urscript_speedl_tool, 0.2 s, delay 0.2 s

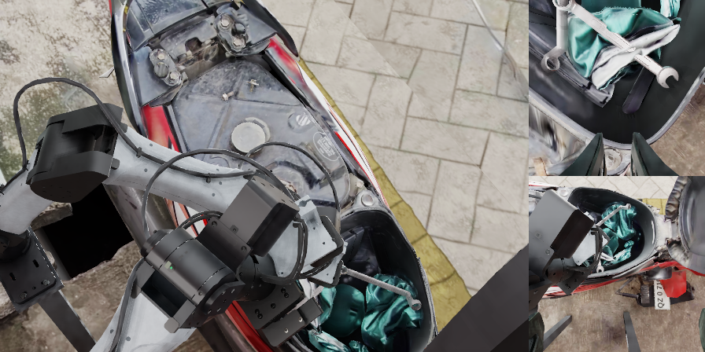R 26 922 318, 42 87 25, 52 -1 -85, 98. L 30 1214 438, 15 99 3, -27 7 -96, 19. Camera 1444, 0 90 44, 100 0 0

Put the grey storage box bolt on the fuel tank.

speedl(in_tool([0.000, 0.000, 0.000, 0.00, 0.00, 0.00]), a=5) # right
rq_move(0) # right
speedl(in_tool([-0.071, 0.036, 0.034, -0.23, -0.05, 1.72]), a=5) # left
rq_move(208) # left
